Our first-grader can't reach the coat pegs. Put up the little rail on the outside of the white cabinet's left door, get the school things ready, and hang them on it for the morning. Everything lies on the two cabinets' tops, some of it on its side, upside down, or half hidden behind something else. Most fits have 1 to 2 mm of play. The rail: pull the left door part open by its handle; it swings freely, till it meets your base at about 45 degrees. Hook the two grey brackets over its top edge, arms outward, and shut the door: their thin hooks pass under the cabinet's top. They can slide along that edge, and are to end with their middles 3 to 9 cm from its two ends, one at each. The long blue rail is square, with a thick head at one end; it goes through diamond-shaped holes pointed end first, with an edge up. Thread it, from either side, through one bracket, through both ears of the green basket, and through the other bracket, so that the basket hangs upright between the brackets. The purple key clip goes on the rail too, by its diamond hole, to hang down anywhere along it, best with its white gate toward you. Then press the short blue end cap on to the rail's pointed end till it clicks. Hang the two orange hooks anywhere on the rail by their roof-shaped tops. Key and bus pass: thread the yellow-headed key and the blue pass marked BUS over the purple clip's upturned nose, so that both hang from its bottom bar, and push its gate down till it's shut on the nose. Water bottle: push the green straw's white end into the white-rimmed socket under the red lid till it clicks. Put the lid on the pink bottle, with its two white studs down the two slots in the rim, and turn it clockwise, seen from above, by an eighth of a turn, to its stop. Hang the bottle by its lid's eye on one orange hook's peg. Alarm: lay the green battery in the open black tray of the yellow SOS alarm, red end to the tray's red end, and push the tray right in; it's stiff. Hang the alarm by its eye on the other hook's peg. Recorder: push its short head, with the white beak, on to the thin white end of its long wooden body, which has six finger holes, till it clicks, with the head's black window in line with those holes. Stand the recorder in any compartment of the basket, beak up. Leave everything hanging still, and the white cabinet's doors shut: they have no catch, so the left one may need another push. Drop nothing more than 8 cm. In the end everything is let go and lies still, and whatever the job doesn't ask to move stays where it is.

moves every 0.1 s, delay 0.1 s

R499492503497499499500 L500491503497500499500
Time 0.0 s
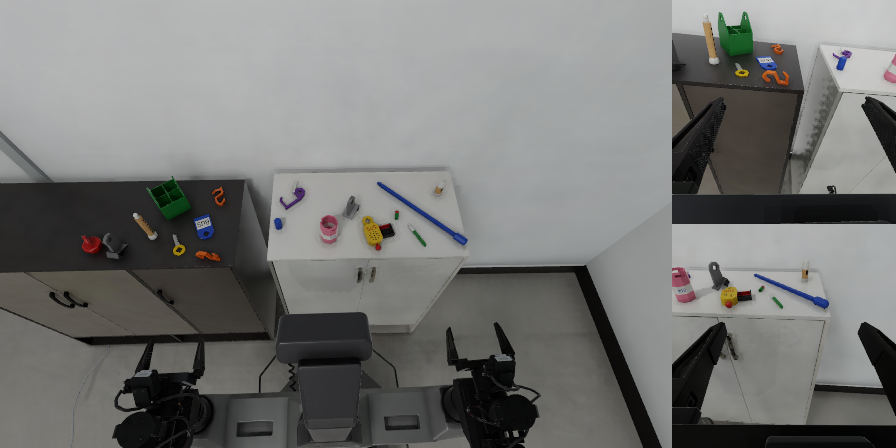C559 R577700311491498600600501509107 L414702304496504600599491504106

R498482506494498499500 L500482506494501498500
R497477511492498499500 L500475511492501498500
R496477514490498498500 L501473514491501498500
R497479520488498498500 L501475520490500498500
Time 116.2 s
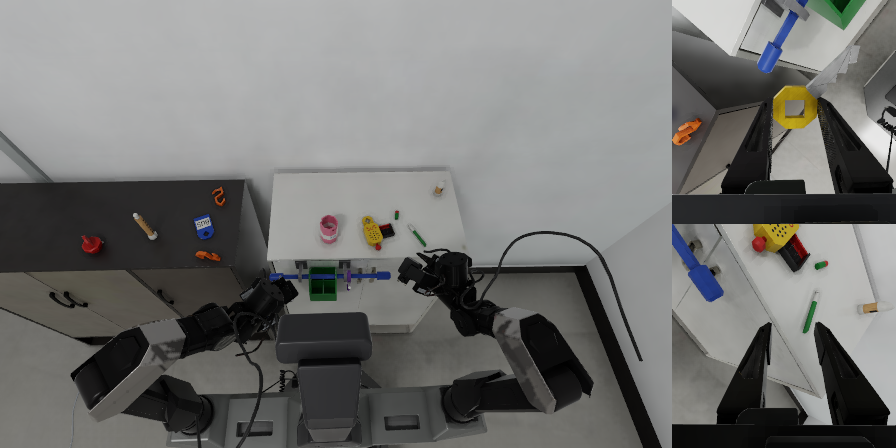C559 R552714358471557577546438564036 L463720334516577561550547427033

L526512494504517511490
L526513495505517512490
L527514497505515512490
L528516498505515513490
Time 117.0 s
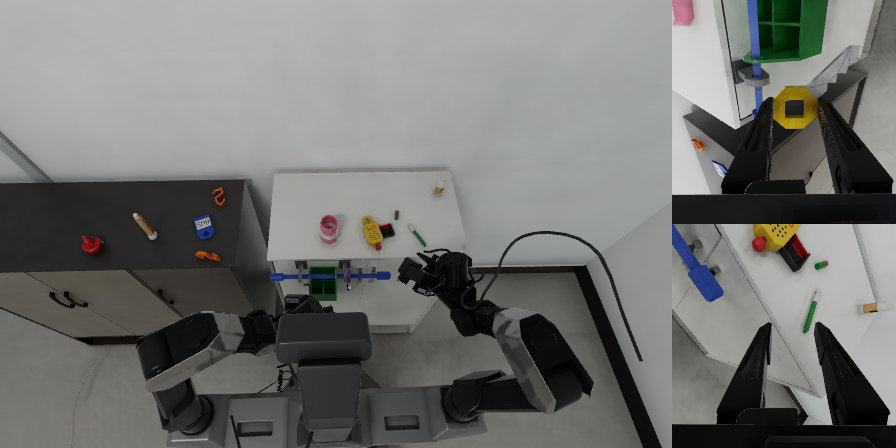C559 R552714358471557577546438564036 L483732335513575565496566425033

L528526506506511516490
L529526506506511515490
L529526506507510514490
L529526506507510514490
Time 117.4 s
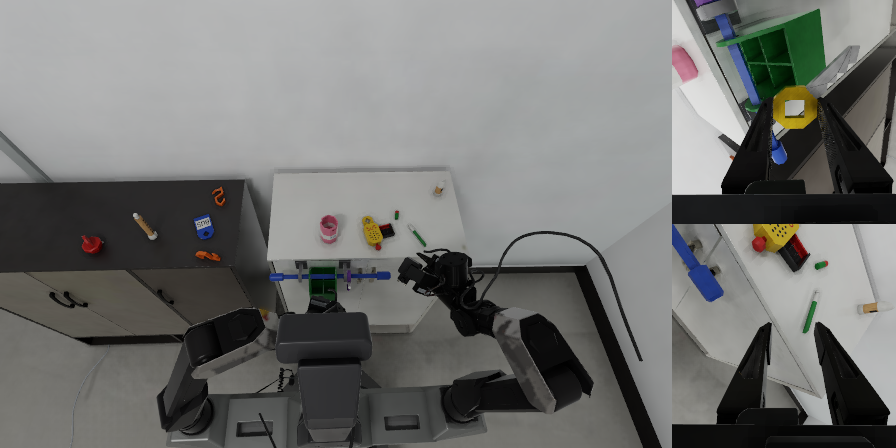C559 R552714358471557577546438564036 L493741338507571570471569434033

L528527506507510514490
L527526506507509513490
L518517503504505507490
L516515502503504506490
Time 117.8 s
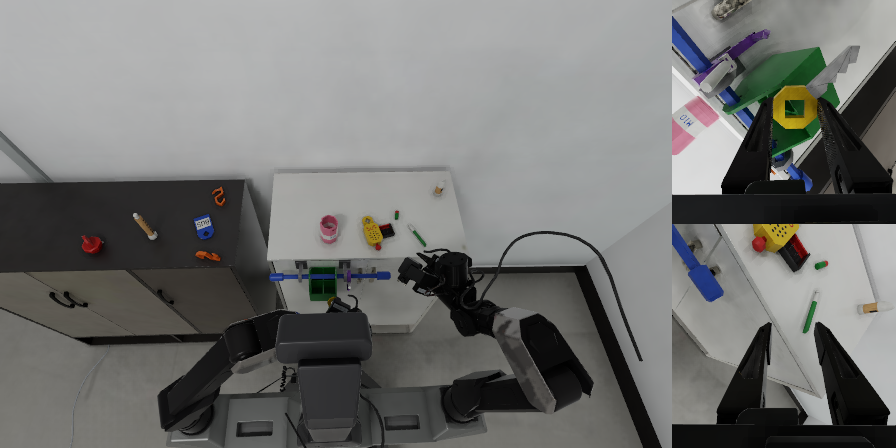C559 R552714358471557577546438564036 L502750340504566575452567443033

L516513504505505507490
L517516503505505507490
L511514501502503505490
L509509502502502503490
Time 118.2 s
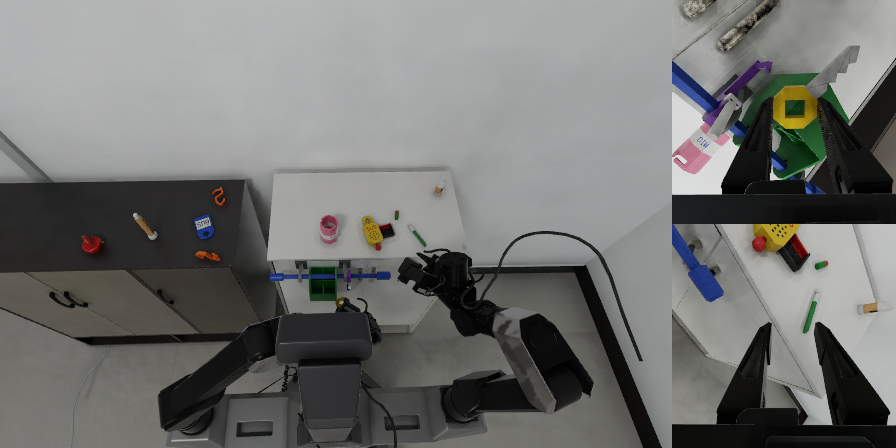C559 R552714358471557577546438564036 L507754342503562578444565450033

L508507504502502503490
L507507504502502503490
L505508504502501503490
L505507504502501503490
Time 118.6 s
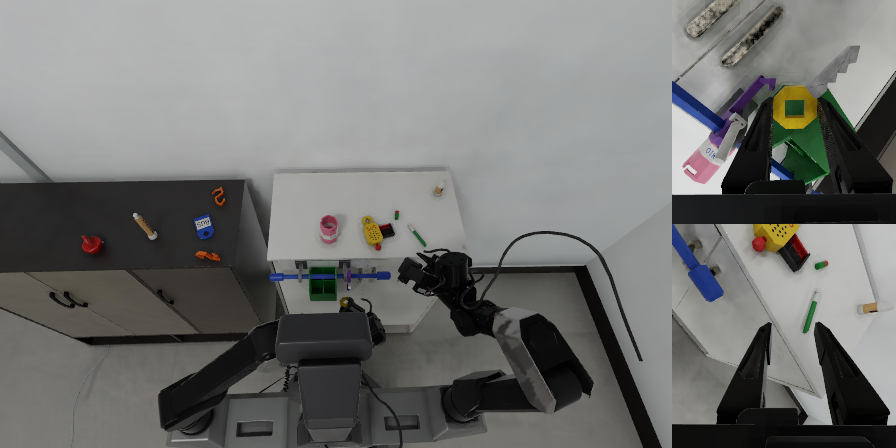C559 R552714358471557577546438564036 L510756344502561579440565452033

L505507504502501502490
L505507504501501502490
L504505503
L502503501
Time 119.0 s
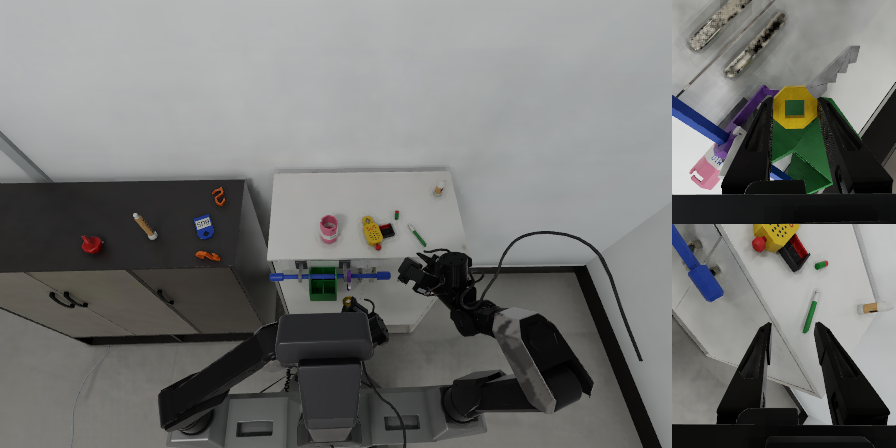C559 R552714358471557577546438564036 L512758345503559580439564454033

L500502500
L499502500
L499502500
L499502500
L499502500
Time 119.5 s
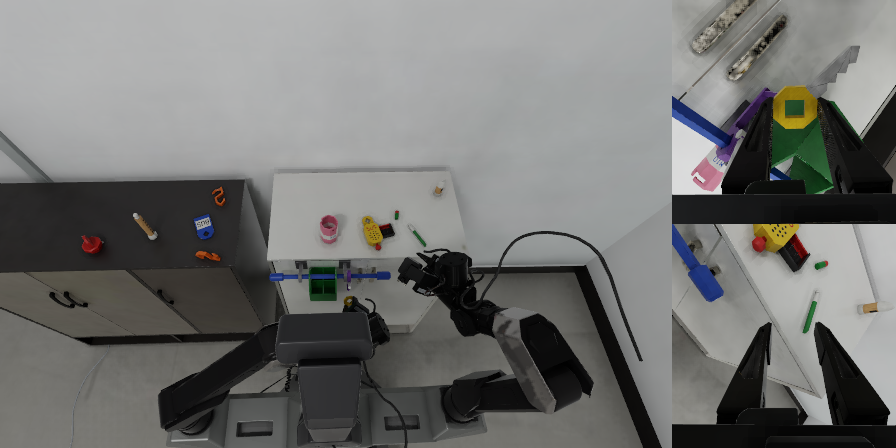C559 R552714358471557577546438564036 L512758345502559580438564455033

hold
hold
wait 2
L500496507501500501490
L500492514502500501490
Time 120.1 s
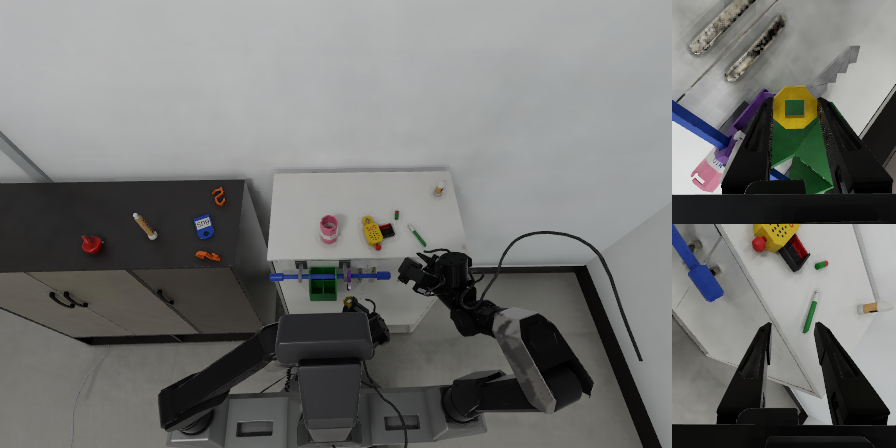C559 R552714358471557577546438564036 L512758345502559580437563455033

L499493517
L499497515
L501500512
L501501510
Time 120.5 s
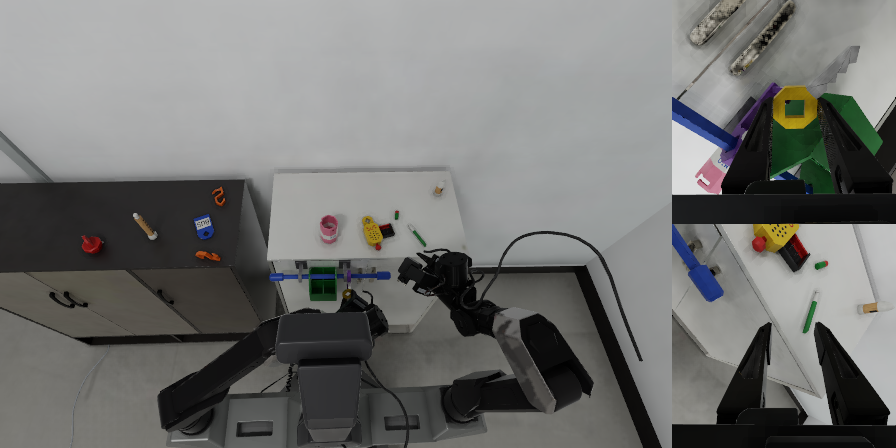C559 R552714358471557577546438564036 L511756351501558582437563456033

L501504508
L501506507
L501506506503500501490
L500505506506500501490
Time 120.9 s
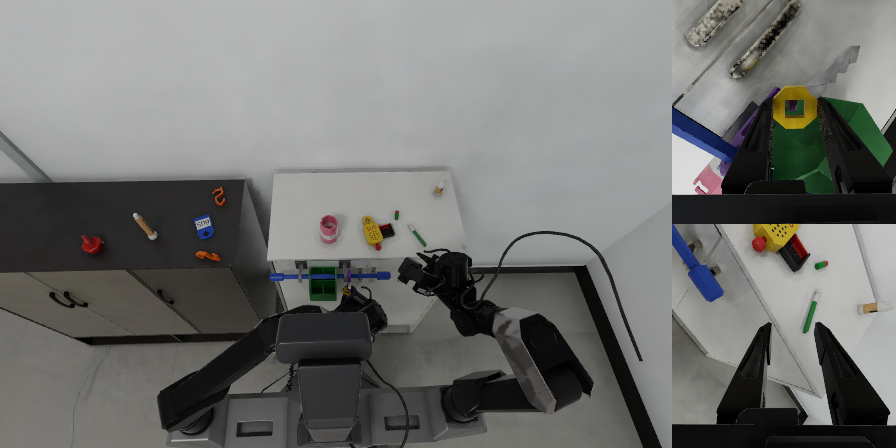C559 R552714358471557577546438564036 L511758354501557582436564457033

L501505505512500502490
L500506504516500503490
L498508504516500503490
L499507504514500503490
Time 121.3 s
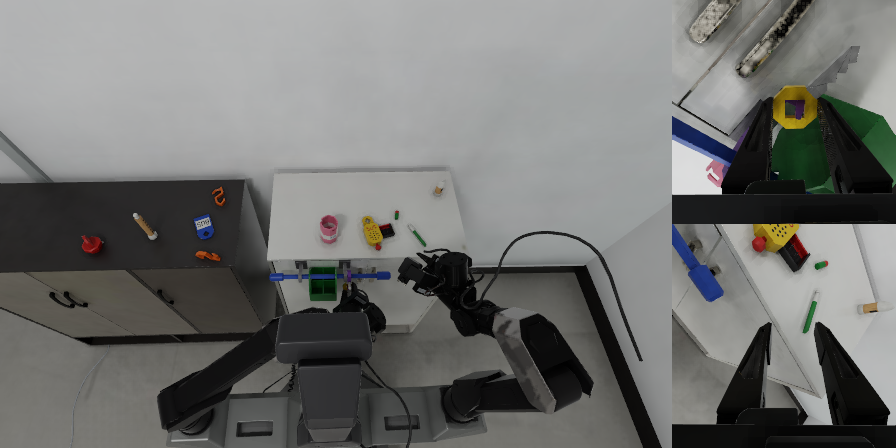C559 R552714358471557577546438564036 L511759358498537593433568471033

L499504503508500501490
L500503503507500500490
L499501506509500501490
L499501506508500500490
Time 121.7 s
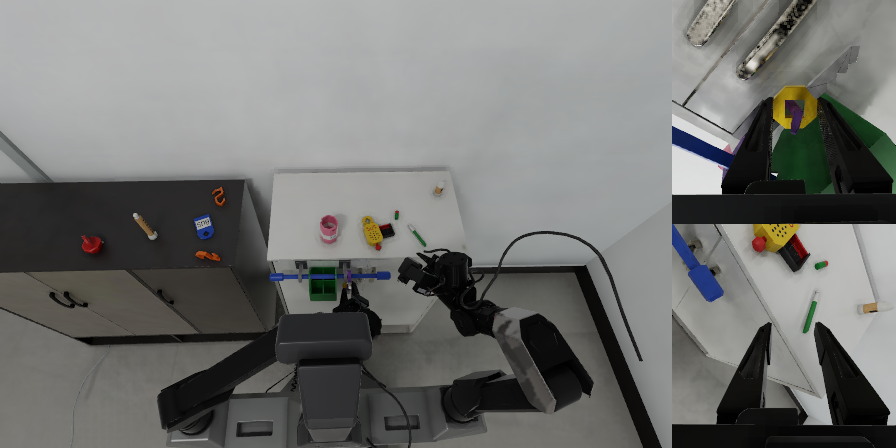C559 R552714358471557577546438564036 L512759359498525597431569480033

L498506505506500501490
L499504506506500500490
L499503504504500499490
L499501502
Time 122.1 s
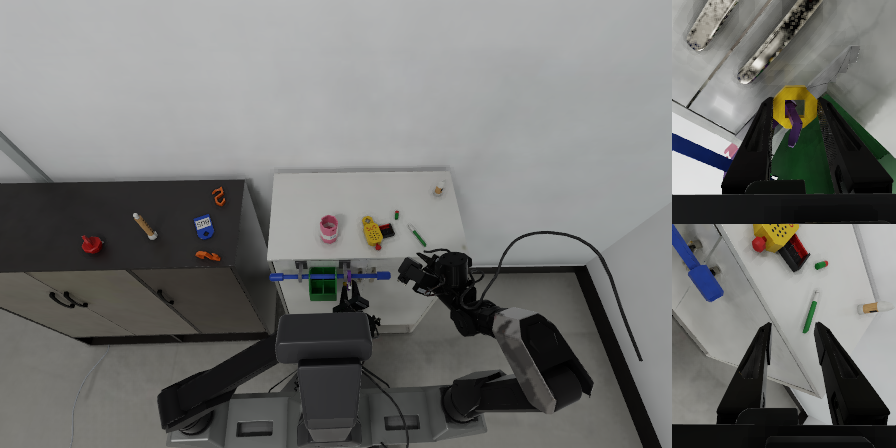C559 R552714358471557577546438564036 L511761361498519598430569485033

hold
hold
hold
L500500500500500500514
L500500500500499500512
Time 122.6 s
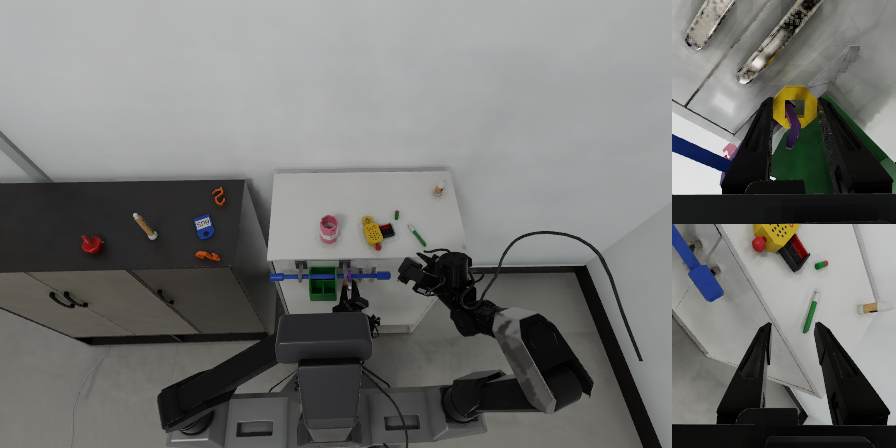C559 R552714358471557577546438564036 L511761361498519598430570485034

L500500500500500500510
hold
hold
hold
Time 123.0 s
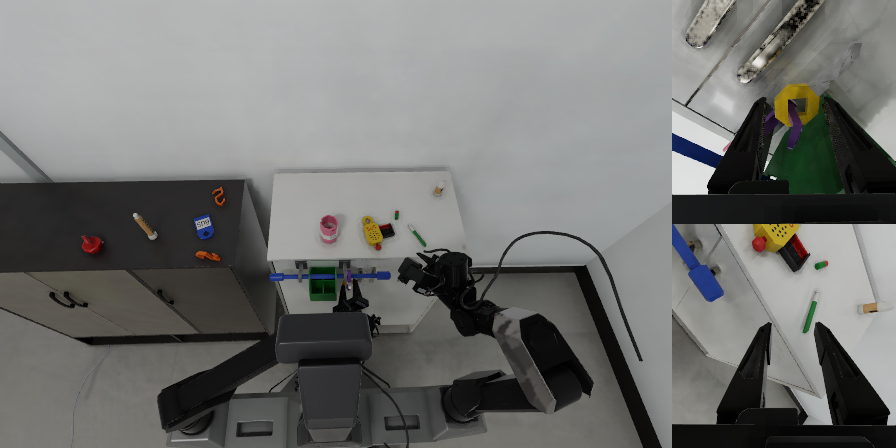C559 R552714358471557577546438564036 L511760361498519598430570485043

L500497487
L500494473
L503488473497507505500
L507483481494514510500
